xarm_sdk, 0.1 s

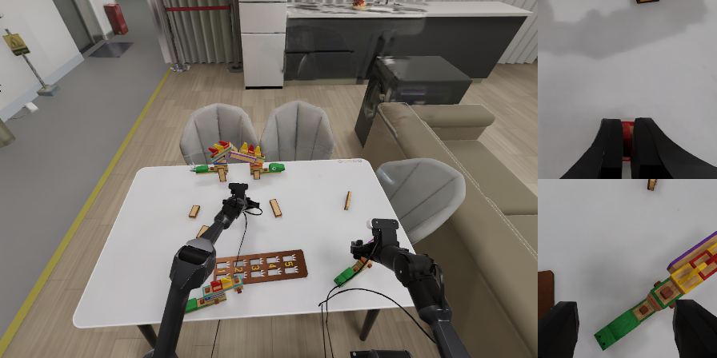R 278 -295 235, 64 1 -77, -6 -100 -6, 62. L 612 100 49, 69 -12 -71, -17 -99 0, 5. Camera -68 23 907, 69 -3 -72, -5 -100 0
right.set_servo_cartesian([277.5, -294.6, 235.3, -175.2, -39.8, -6.5])
right.set_gripper_position(652)
left.set_servo_cartesian([612.4, 99.9, 49.0, 179.8, -44.5, -9.5])
left.set_gripper_position(54)

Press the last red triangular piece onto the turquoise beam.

right.set_servo_cartesian([282.6, -265.0, 220.0, -164.3, -32.0, -14.8])
right.set_gripper_position(682)
left.set_servo_cartesian([594.5, 82.6, 84.9, 185.1, -47.4, -19.0])
left.set_gripper_position(0)
